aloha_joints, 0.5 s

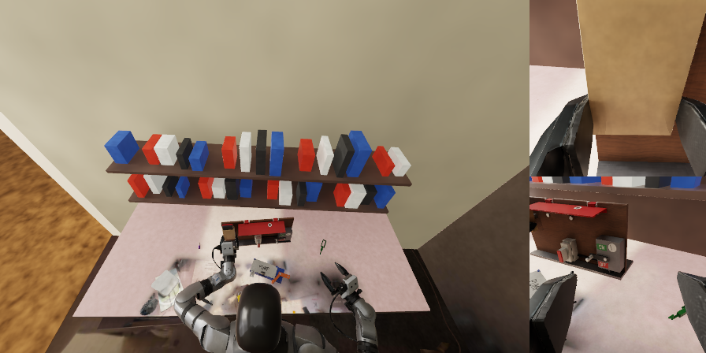R joints 36 -58 -39 -18 71 -1 45, 237 -263 184, 84 54 -5, 54 -84 0, 71. L joints -49 63 -65 -13 -63 -17 62, 392 176 115, 99 15 -1, 15 -99 1, 54. Camera -69 12 1021, 70 1 -72, 4 -100 3
[-0.849, 1.107, -1.128, -0.226, -1.103, -0.301, 1.087, 0.68, 0.633, -1.007, -0.672, -0.314, 1.240, -0.011, 0.781, 0.89]

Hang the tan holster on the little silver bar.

[-0.857, 1.069, -1.134, -0.171, -1.105, -0.302, 1.067, 0.52, 0.633, -1.007, -0.672, -0.314, 1.240, -0.011, 0.781, 0.90]
